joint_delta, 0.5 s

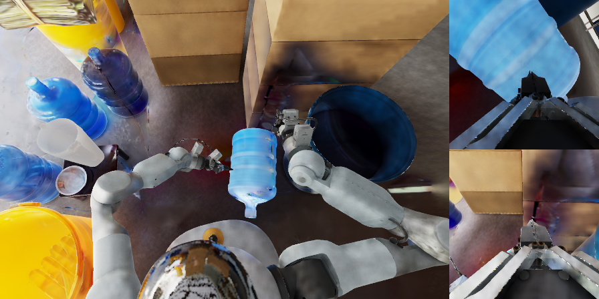R joints -86 3 55 136 108 -17 55, 507 -338 632, 88 -11 -46, -12 -99 0, 0. L joints -9 -78 93 -56 -97 11 43, 415 -159 250, -23 -81 -54, -77 -19 61, 0. Camera 141 -37 1352, 33 -9 -94, -22 -98 2

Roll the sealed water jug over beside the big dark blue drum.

L538479472542529506504500
